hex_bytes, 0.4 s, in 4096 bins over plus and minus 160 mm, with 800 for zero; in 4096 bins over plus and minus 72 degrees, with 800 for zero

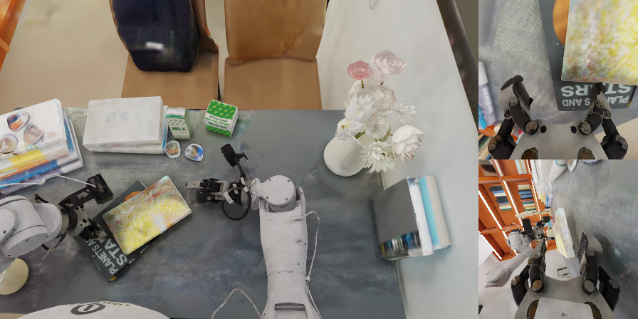R -144 818 240, -95 27 18, 26 96 -5, 63. L -404 832 166, 19 95 26, 62 9 -78, 113. Camera 871, -2 93 37, 100 2 0

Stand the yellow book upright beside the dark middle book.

7857F18C48008008007808008008008008008000FF
